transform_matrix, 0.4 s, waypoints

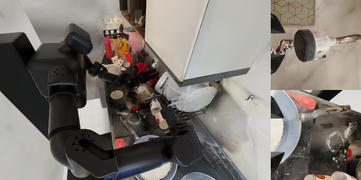R 369 -396 204, -19 48 -85, 98 17 -13, 63. L 592 136 228, 98 13 12, 13 -99 0, 41. Camera 181 -679 837, 20 72 -67, 96 -27 0
right matrix: -0.084 0.977 -0.195 0.369 0.858 0.170 0.485 -0.396 0.507 -0.126 -0.853 0.204; gripper: 0.063
left matrix: -0.115 0.135 0.984 0.592 -0.014 -0.991 0.134 0.136 0.993 0.002 0.116 0.228; gripper: 0.041

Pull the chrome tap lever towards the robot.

right matrix: -0.084 0.977 -0.194 0.369 0.858 0.170 0.484 -0.397 0.507 -0.126 -0.853 0.204; gripper: 0.064
left matrix: -0.112 0.132 0.985 0.564 -0.018 -0.991 0.131 0.134 0.994 -0.003 0.113 0.221; gripper: 0.040
